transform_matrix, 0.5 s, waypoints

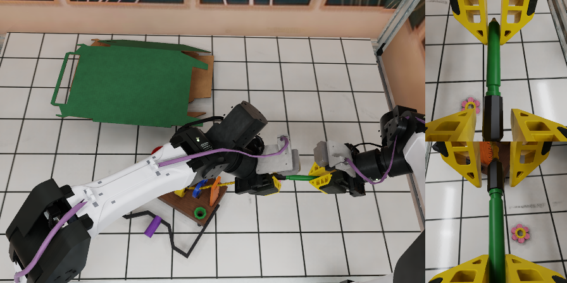R 256 -256 161, 4 73 -68, 100 -5 0, 11. L 260 -174 158, -5 -75 -66, -100 5 1, 28. Camera 1 -4 859, 44 -5 -90, -3 -100 5
right matrix: 0.039 0.999 0.037 0.256 0.683 -0.054 0.728 -0.256 0.729 -0.003 -0.684 0.161; gripper: 0.011
left matrix: -0.030 -0.999 -0.045 0.260 -0.661 0.054 -0.748 -0.174 0.750 0.007 -0.662 0.158; gripper: 0.028

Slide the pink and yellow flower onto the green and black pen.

right matrix: 0.042 0.998 0.041 0.256 0.685 -0.059 0.727 -0.256 0.728 -0.002 -0.686 0.161; gripper: 0.000
left matrix: -0.028 -0.998 -0.047 0.260 -0.663 0.054 -0.747 -0.172 0.748 0.010 -0.664 0.157
